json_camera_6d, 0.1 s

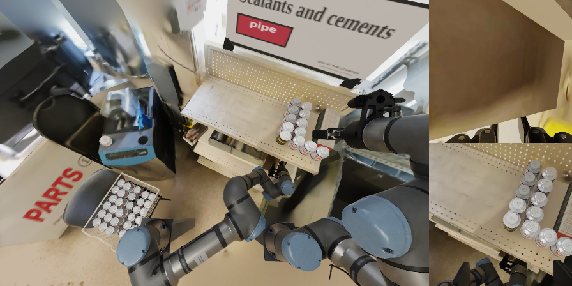R 374 -31 518, 2 -7 100, 100 0 -2, 88. L 497 163 1180, 23 -33 92, 21 -90 -37, 25. Camera 874, -1 -41 -91
{"right": {"position": [0.374, -0.031, 0.518], "rotation": [-0.006, -0.998, -0.067, 1.000, -0.005, -0.017], "gripper": 0.088}, "left": {"position": [0.497, 0.163, 1.180], "rotation": [-0.950, -0.277, 0.142, 0.207, -0.904, -0.374], "gripper": 0.025}}

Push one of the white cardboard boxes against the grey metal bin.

{"right": {"position": [0.374, -0.031, 0.518], "rotation": [-0.006, -0.998, -0.067, 1.000, -0.005, -0.017], "gripper": 0.088}, "left": {"position": [0.487, 0.157, 1.183], "rotation": [-0.951, -0.277, 0.141, 0.207, -0.903, -0.376], "gripper": 0.025}}
